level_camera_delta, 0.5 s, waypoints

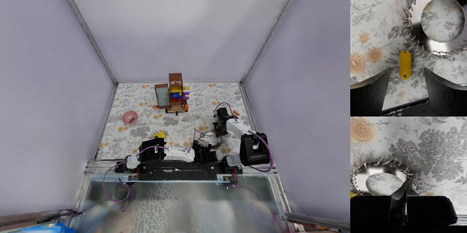R 287 932 386, -1 98 19, 100 -1 9, 0. L 154 938 291, 23 68 70, 95 -2 -30, 66. Camera 957, -2 86 51, 100 2 0

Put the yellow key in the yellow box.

R500517482491502499500 L496508499499500502460
